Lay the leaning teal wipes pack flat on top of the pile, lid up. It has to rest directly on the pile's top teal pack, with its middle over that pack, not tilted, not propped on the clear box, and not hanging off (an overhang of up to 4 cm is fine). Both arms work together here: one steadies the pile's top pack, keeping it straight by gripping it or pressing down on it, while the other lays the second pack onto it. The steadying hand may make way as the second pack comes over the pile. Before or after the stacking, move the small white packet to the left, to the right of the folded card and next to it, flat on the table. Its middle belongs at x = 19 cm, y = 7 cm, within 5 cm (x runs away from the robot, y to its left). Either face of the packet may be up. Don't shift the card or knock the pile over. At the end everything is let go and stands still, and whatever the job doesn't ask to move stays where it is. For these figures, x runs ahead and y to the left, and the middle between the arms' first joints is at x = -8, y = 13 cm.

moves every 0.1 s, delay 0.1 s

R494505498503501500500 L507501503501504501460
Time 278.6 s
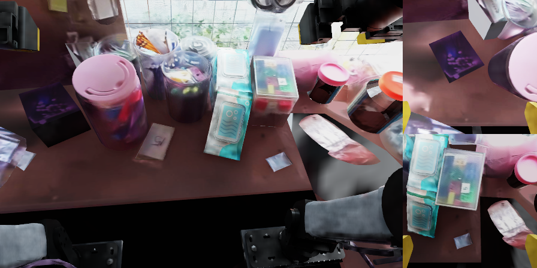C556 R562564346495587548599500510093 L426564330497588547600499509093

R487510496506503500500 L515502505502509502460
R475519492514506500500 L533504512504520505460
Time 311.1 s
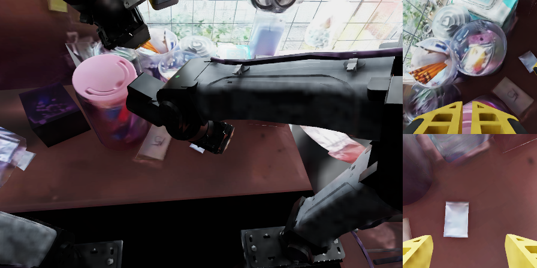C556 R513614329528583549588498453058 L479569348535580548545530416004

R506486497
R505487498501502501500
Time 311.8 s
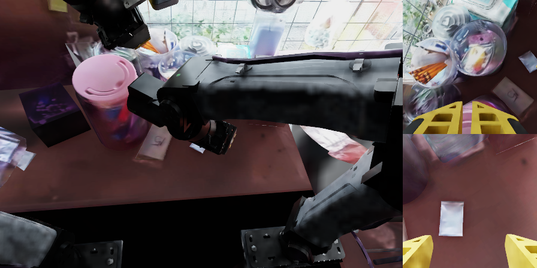C556 R513614329529583548588497453058 L479569348535580548545530416004

R504489499501502501500
R504489499501502501500
R504489499501502501500
R504489499502502502500
R503489499502502502500
R503490499502502502500
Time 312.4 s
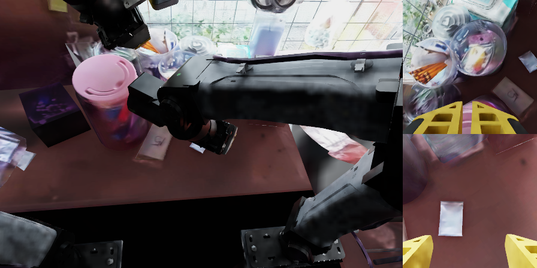C556 R513613329528583549588498453058 L479569348535580548545530416004

R503491499
R503492499
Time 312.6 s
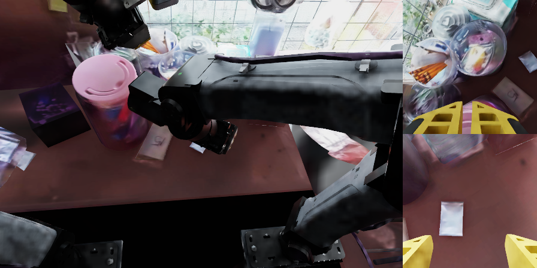C556 R513613329528583549588498452058 L479569348535580548545530416004

R502492500
R502492500
R502492500
R502492500
R502492500
R502492500
R502493500
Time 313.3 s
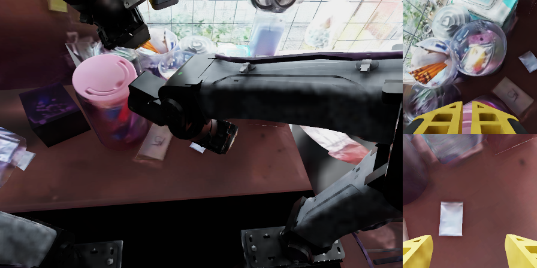C556 R513612329528583549588499452058 L479569348535580548545530416004

R502495500
R502498500
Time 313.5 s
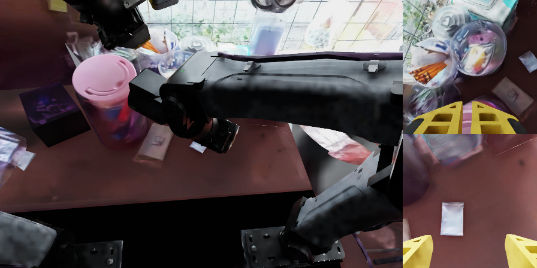C556 R514611329528583549588500452058 L479569348535580548545530416004

hold
hold
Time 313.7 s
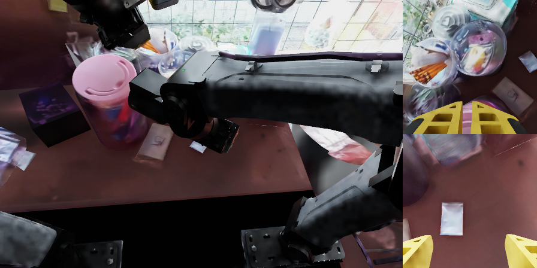C556 R514611329528583549587499452058 L479569348535580548545530416004

hold
hold
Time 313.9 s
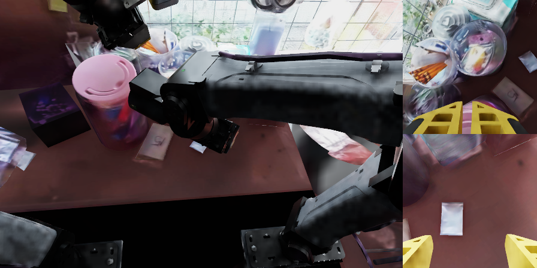C556 R514611329528583549587499451058 L479569348535580548545530416004

hold
hold
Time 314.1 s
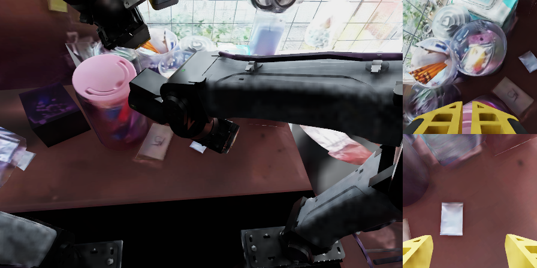C556 R514611329528583549587499451058 L479569348535580548545530416004

hold
hold
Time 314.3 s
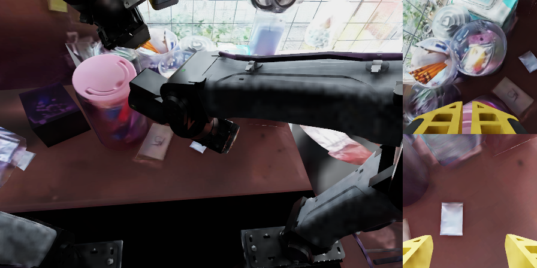C556 R514611329528583549587499451058 L479569348535580548545530416004

hold
hold
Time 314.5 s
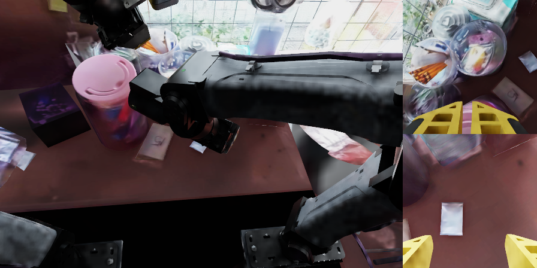C556 R514611329528583549587500451058 L479569348535580548545530416004

hold
hold
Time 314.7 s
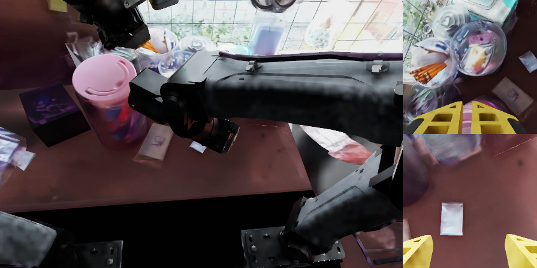C556 R514611329528583549587500451058 L479569348535580548545530416004

done
